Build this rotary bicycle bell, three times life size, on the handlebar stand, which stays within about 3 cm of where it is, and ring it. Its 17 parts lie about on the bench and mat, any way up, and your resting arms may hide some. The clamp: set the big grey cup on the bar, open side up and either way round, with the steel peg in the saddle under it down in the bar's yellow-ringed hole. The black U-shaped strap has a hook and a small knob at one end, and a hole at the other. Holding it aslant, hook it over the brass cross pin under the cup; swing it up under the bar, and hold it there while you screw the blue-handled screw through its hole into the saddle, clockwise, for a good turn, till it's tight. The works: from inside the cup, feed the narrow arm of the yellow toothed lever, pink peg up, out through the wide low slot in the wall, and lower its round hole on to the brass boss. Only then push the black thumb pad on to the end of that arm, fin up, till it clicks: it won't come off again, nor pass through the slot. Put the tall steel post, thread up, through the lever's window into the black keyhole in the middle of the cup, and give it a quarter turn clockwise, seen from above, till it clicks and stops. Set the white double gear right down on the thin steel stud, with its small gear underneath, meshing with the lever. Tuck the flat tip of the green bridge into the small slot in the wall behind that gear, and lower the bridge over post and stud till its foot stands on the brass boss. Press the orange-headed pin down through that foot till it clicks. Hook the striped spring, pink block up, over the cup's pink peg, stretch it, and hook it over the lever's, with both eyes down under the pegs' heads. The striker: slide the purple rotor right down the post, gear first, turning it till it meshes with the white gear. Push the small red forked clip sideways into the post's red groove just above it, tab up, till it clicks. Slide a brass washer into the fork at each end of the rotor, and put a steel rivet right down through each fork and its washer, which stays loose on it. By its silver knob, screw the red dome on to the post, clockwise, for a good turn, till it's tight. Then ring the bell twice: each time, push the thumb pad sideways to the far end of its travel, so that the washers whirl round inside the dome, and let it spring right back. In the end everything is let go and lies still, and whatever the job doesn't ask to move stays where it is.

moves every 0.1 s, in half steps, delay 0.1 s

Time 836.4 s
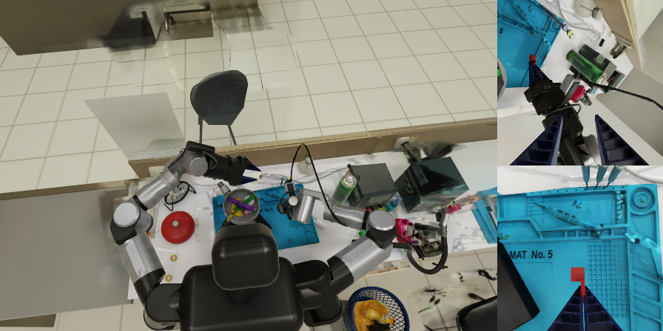C560 R540811374490592537599505515004e597724318 L504750381577561518540432561039e404713323

R533476547481504492497e476498527
R521466541478504497497e472494530
R508454534475502505497e470490533
R487444525474496514497e467488533
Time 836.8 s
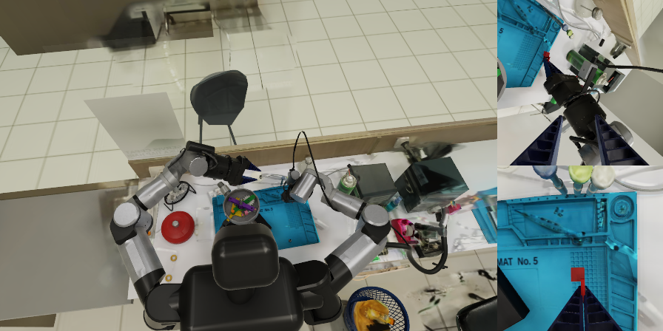C560 R543806379491597521599506514004e592723323 L504750381577561518540432561039e404713323

R468428519474492521497e466486532
R446416512474488531497e462484534
R433402510477484540497e461482532
R429392505482480544497e462480527
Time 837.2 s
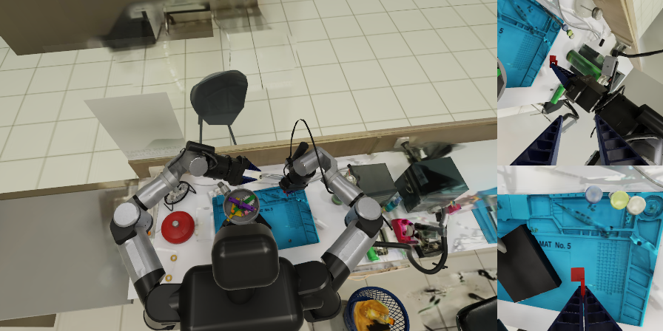C560 R530786380465594498591535522004e584720330 L504750381577561518540431561039e404713323

R426384502487478547497e463480526
R430384500493478546497e465480522
R440392500497480544497e470482519
R452408499500482539497e475486515
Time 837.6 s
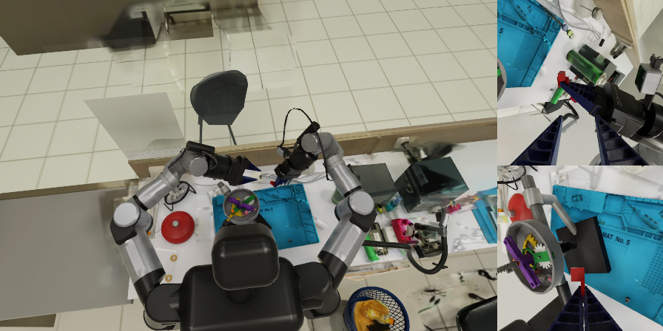C560 R516763379438577485570563534004e578716334 L504750381577561518540431561039e404713323

R468430500501488527497e482490509
R481458499501494516497e488492507
R492482502500498507497e496496502
hold
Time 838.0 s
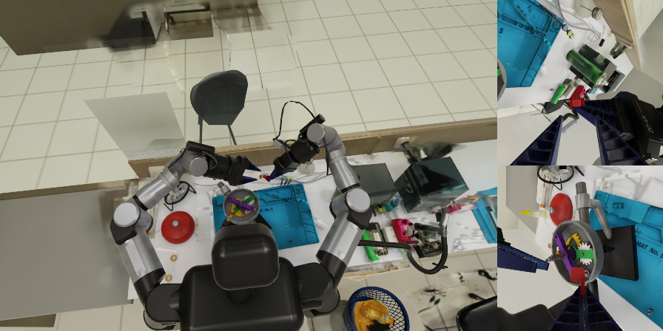C560 R513756379431570482561570537004e576715335 L504750381577561518540431561039e404713323

hold
hold
hold
L509510504500500500491
L518518505500500500491
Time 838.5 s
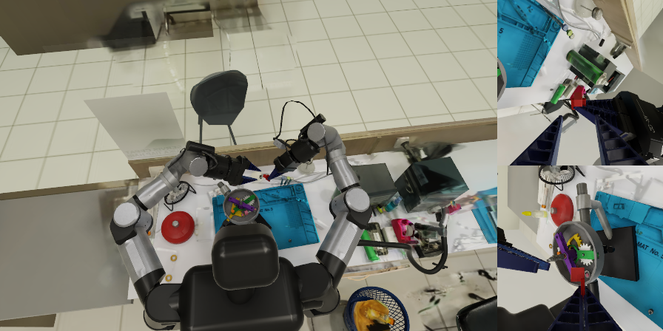C560 R513756379431570482561570537004e576715335 L506750381578561518540431561033e405713323

L517522507499498502494
L512518508
L510512507
L508508506
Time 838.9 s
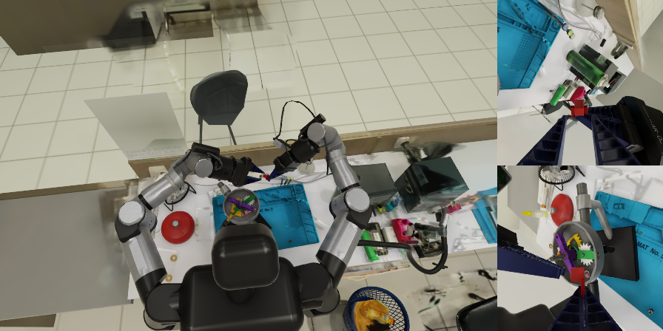C560 R513756379431570482561570537004e576715335 L508753382577561518540432561030e407714324

L508508506
L508508506
L507508505
L505508506
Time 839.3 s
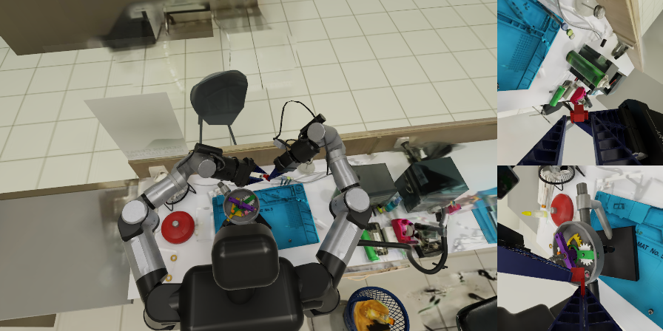C560 R513756379431570482561570537004e576715335 L511755382577561518540432561030e409715325

L501506506
L499502504
L498502503
L498502503
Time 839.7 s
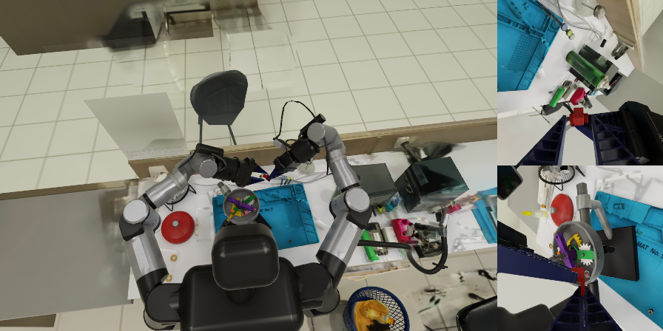C560 R513756379431570482561570537004e576715335 L511755383577561518540432561030e410715325

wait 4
L499500502500500500471
L499500502500500500471
L500500500498500499484
L500500500498500499491
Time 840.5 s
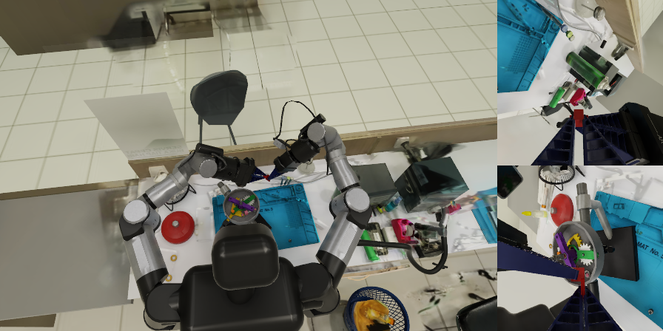C560 R513756379431570482561570537004e576715335 L511756383577561518540432561011e410715325

L500500500500500500491
L500498500500500500491
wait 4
R498500499500500500514
R498500499500500500514
R500500500500500500511
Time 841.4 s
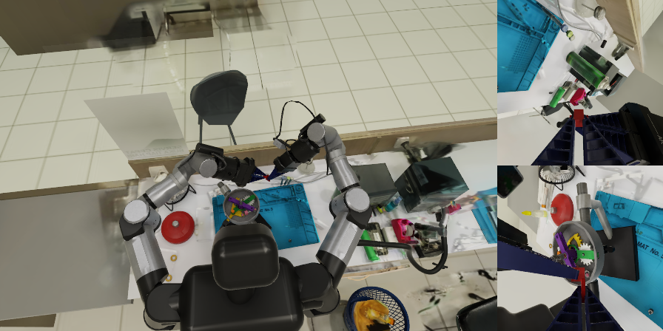C560 R513756379431570482561570537015e576715335 L511755383577561518540432561011e410715325

hold
hold
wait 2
R509492501
R517484504
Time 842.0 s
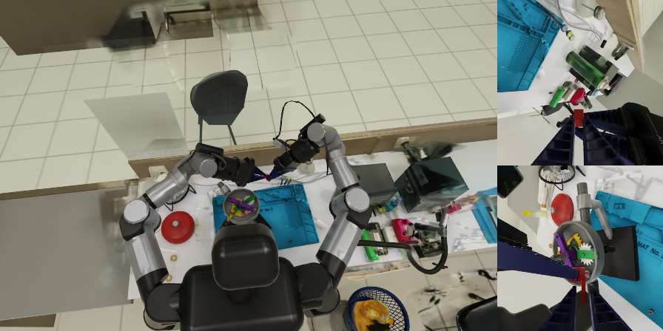C560 R513755379431570482561570537016e576714335 L511755383577561518540432561011e410715325

R522478507
R517482507
R517482507
R520482506
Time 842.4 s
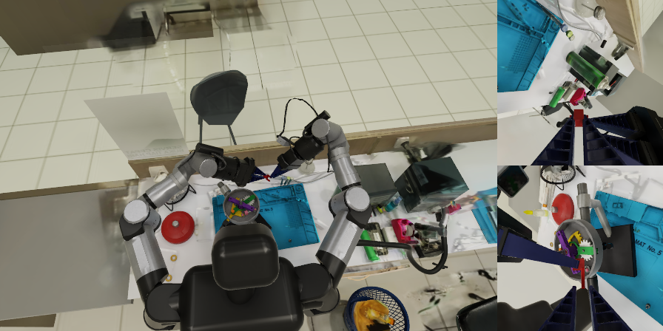C560 R518751380431570482561570537016e574711335 L511755383577561518540432561011e410715325

R520480506e496474499
R515484506e496474499
R513494506
R506500502
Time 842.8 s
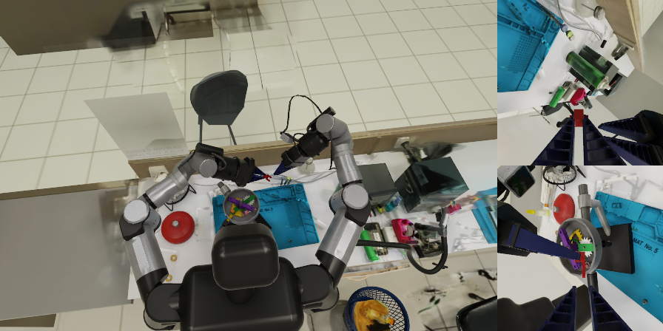C560 R520748381431570482561570537016e573708336 L511755383577561518540432561011e410715325

hold
hold
R502500497499500497500e504498498
R506502487498500489500e508494496
R508506474495500479500e513490492
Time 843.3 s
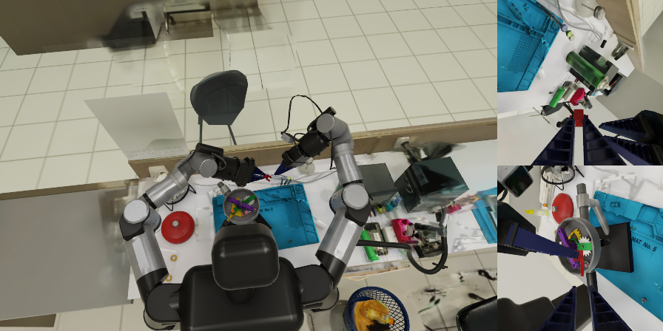C560 R521749380433572482564568536016e574707335 L511755383577561518540432561011e410715325

R513510463492502473500e517488490
R519514458492504466500e522484486
R524514454495504461500e523482484
R527514453499506458500e523482484
